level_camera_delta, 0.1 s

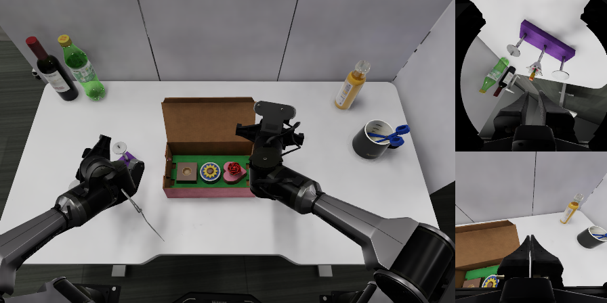R 103 618 399, 15 50 85, 98 1 -18, 0. L -323 660 306, -58 66 48, -32 36 -88, 20. Camera 853, 0 89 45, 100 0 0

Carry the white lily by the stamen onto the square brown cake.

R500500500 L505501507503486477501
